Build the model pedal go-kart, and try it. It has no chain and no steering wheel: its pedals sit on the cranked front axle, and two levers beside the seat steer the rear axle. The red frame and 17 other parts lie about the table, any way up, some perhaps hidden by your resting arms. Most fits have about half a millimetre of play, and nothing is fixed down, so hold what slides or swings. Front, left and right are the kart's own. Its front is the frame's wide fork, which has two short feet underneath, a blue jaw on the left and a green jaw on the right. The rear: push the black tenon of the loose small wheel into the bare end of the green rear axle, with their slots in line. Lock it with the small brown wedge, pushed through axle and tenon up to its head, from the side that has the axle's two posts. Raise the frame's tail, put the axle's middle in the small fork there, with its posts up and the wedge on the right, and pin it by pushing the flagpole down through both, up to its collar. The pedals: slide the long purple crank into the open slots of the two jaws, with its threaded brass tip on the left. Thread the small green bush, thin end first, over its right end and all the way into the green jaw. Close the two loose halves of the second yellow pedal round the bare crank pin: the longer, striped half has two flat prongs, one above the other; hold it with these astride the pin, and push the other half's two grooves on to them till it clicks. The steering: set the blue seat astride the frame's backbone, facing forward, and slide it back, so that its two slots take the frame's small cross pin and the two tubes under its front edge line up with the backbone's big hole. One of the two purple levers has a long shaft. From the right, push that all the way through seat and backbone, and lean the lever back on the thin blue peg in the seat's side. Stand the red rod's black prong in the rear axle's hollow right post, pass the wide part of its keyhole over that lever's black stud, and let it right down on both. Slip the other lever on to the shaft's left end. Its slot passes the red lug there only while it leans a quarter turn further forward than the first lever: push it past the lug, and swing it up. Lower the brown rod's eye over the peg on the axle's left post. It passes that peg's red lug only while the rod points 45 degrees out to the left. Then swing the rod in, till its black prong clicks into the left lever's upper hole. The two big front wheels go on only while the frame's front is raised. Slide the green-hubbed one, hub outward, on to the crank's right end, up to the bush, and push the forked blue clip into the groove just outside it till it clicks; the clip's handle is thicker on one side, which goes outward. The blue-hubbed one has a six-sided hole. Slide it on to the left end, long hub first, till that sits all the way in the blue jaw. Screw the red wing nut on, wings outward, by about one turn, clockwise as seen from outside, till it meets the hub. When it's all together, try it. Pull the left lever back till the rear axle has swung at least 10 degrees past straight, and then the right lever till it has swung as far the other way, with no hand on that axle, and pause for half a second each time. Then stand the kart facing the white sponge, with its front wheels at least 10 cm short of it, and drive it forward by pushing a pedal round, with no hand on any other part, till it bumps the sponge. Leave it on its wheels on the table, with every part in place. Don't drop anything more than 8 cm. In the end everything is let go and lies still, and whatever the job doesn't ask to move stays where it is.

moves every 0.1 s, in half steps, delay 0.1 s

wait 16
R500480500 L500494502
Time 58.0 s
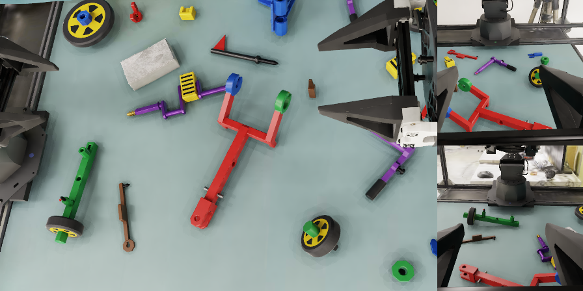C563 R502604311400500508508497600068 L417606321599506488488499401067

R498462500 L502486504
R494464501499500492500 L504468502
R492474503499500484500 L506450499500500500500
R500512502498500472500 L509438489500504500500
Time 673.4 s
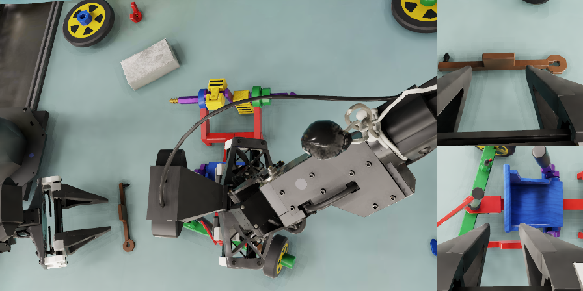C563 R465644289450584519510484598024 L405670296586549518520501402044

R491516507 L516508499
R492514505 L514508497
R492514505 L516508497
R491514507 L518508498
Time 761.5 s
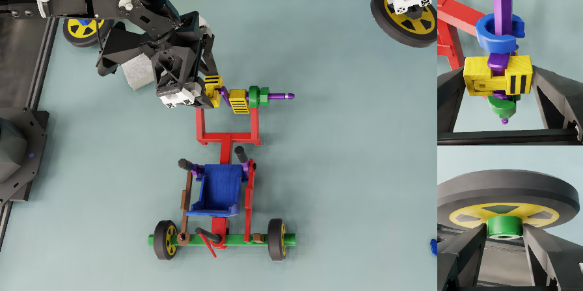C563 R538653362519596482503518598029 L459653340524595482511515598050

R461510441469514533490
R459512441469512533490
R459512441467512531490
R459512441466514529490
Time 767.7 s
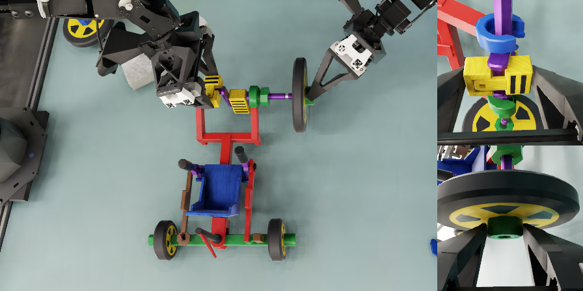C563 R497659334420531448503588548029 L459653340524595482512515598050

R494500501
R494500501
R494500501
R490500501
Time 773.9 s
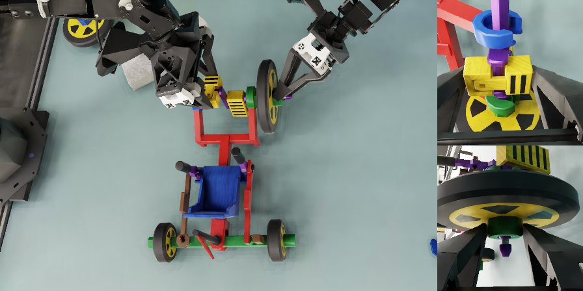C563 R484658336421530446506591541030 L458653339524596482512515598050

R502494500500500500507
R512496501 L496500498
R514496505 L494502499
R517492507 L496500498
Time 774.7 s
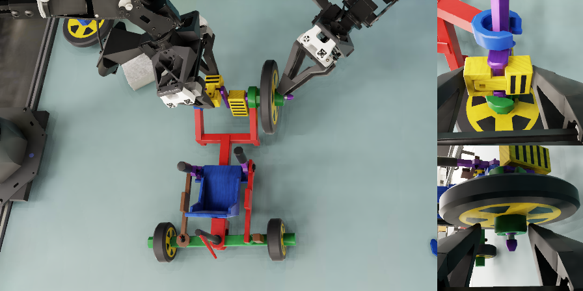C563 R486657338421529446506591541039 L459653340525595483511515598050

R515492507
R517492507
R519490510
R519490510
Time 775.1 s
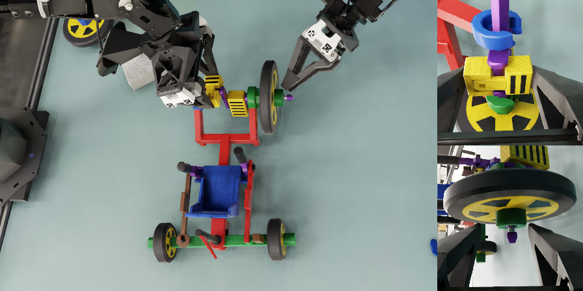C563 R488656339421529445506591541039 L459653340524595482511515598050

R515492509
R510496503
R506496501
R506496501
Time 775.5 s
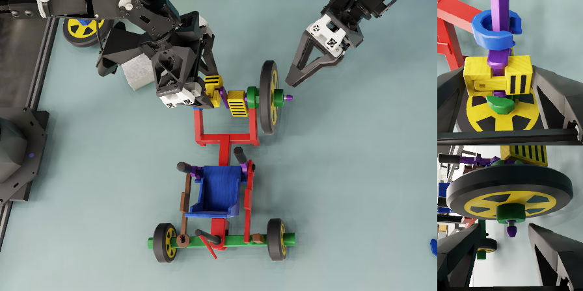C563 R490655340421529446506591541039 L459653339524595482511515598050

R506496501
R506496501
R504496502
R504496502
R504498502
R504498502
R504498502
R504498500
R504498500
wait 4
L500506500
L500512500
L500516500
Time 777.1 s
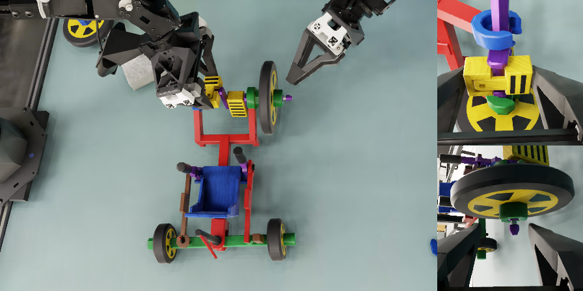C563 R490655341421530446506591542039 L458653339524595482511515598050

L498520500
L500522500
L498524500
L498522500
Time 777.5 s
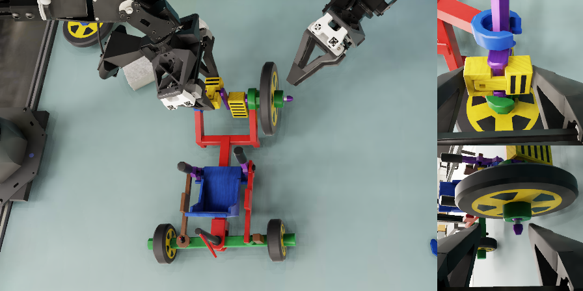C563 R490655340421530446506591541039 L459654340525595483511515598050

L498518500
L498516500
L498516498
L498516500
L498516498
L498514498
L498514498
L498516500
L498516500
L498514500
L498516500
L498516500
L498516500
L498516500
L498516500
L498516500
L498514498
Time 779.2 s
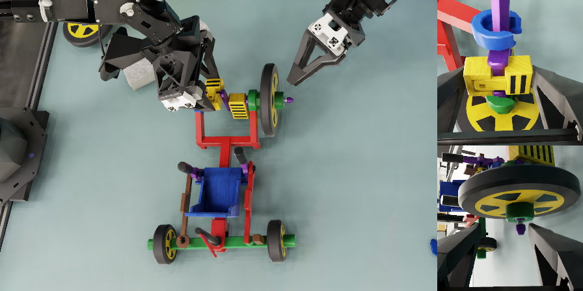C563 R490655340421530446506591541039 L459655339525595482511515598050

L498510496500500500490
L498508496
L498506498
hold
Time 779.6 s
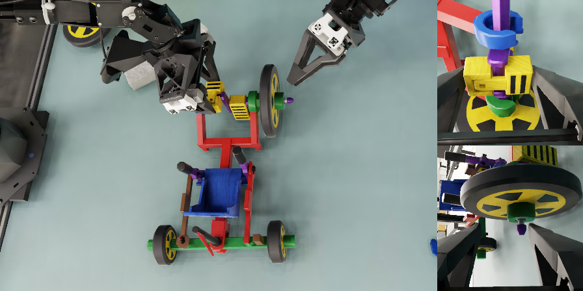C563 R490655340421530446506591541039 L458657339525595482511515598050

hold
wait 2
R513490507500498500500
R527482514502496500500
R522474496508486497500
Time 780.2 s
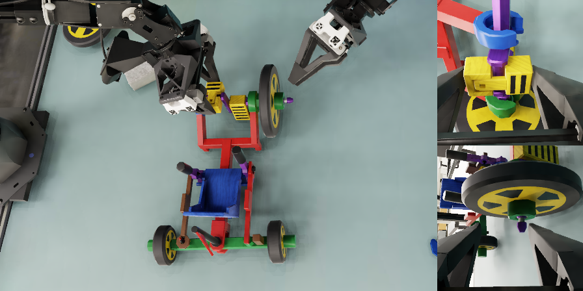C563 R492654340422530445506591541039 L458657339525595482511515598050

R508470473516476497500
R490468449522466496500
R480468431526458496500
R480468425530458495500
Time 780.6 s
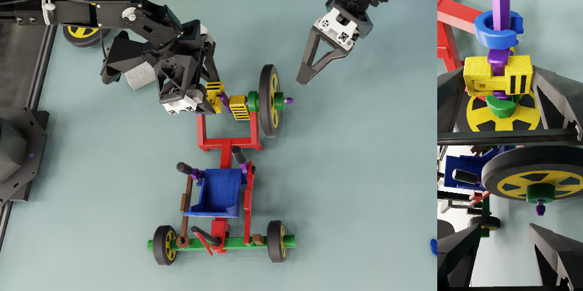C563 R494649336431536438503587549039 L458657339525595482511515598050

R482468427532458495500
R486466431532460497494
R488466431532462499494
R492470428532462499494
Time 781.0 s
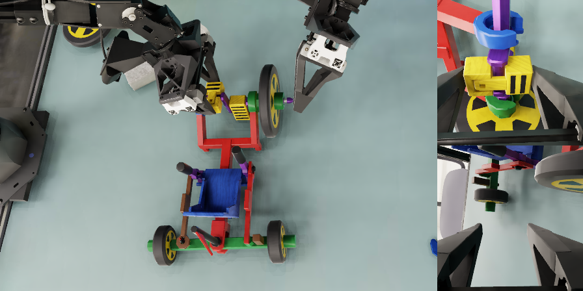C563 R492644322448550431492578562036 L458657339525595482511515598050

R494474426532462499500
R501480424532460497500
R507486423530460497500
R512494425530460497500
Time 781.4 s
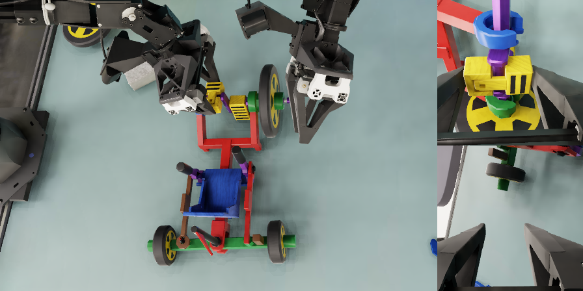C563 R494640309466563431478567571032 L458657339525595482511515598050

R516498426528460496500
R520504428528460496500
R524508430528460496500
R528512433528460498500
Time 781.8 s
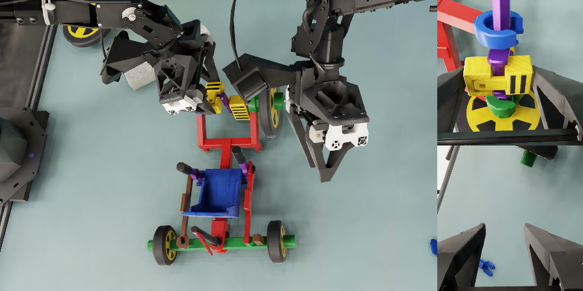C563 R499641296485575436463556574032 L458657339525595482511515598050

R531516437528460496500
R537520441528462496500
R541524444528460496500
R544526450526460496500
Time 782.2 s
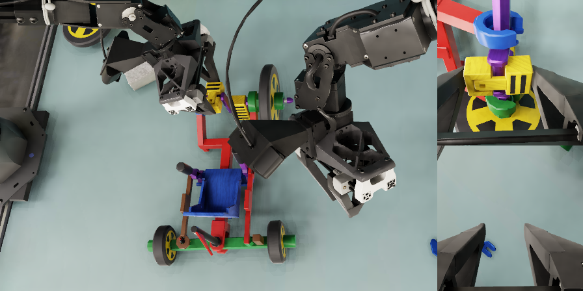C563 R505643285501585448448545572032 L458657339525595482511515598050

R546528454526460496500
R547530458528462496500
R547532462528462496500
R547532466528460498500
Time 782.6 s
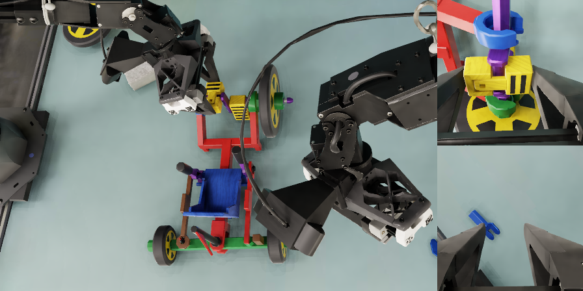C563 R514647277514592464433536565032 L458657339525595482511515598050

R548532472528460500500
R546532476526460502500
R542530478526460504500
R540528480526460504500
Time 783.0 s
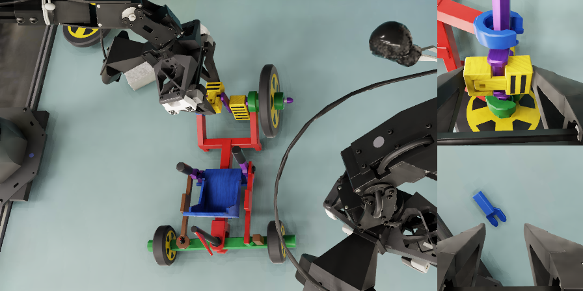C563 R523652273521596483419527552032 L458657339525595482511515598050

R539526483527458506500
R535524485525458508500
R533524487525458510500
R531524487525460510500
